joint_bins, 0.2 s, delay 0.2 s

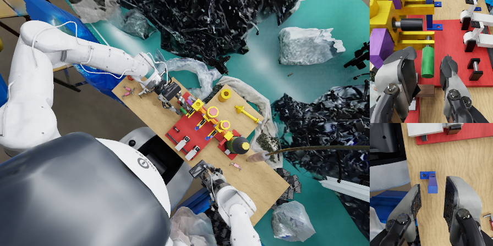R joints -106 -4 78 -137 -43 -28 38, 209 -184 137, 6 50 -86, 99 -10 1, 25. L joints 26 -37 10 -91 57 -31 32, 325 64 155, -1 -96 -27, -100 1 -3, 24. Camera 241 -31 985, 6 6 -100, 69 -73 0

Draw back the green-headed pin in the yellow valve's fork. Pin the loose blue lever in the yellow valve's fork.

128 128 128 128 128 129 128 55 128 128 128 128 128 128 128 53
